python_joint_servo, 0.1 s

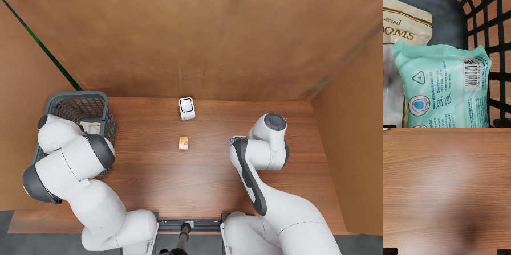R joints -1 -38 0 -160 1 121 44, 326 -249 320, -2 2 -100, 0 -100 -2, 78. L joints 11 21 28 -129 -36 130 105, 406 527 132, 3 -34 -94, 10 -93 34, 77. Camera 63 11 1179, 38 -1 -92, 2 -100 2
right.servo_j([-0.010, -0.655, -0.005, -2.785, 0.019, 2.110, 0.772])
right.gripper.move(0.078)
left.servo_j([0.188, 0.366, 0.480, -2.252, -0.622, 2.273, 1.825])
left.gripper.move(0.077)

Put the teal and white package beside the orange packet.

left.servo_j([0.191, 0.386, 0.468, -2.252, -0.643, 2.292, 1.838])
left.gripper.move(0.078)
